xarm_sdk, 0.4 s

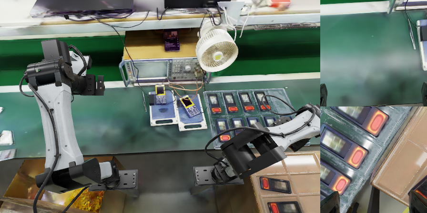R 114 -470 159, 20 -18 -96, -85 -53 -8, 73. L 273 267 323, 49 -2 -87, -4 -100 0, 98. Camera -129 16 842, 51 -1 -86, -4 -100 -2
right.set_servo_cartesian([113.7, -469.9, 159.1, -175.5, -15.1, -59.3])
right.set_gripper_position(629)
left.set_servo_cartesian([272.6, 267.5, 323.5, -179.9, -29.5, -2.2])
left.set_gripper_position(850)

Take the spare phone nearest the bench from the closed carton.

right.set_servo_cartesian([62.5, -480.9, 114.8, -176.8, -12.3, -73.0])
right.set_gripper_position(625)
left.set_servo_cartesian([272.6, 267.5, 323.5, -179.9, -29.6, -2.2])
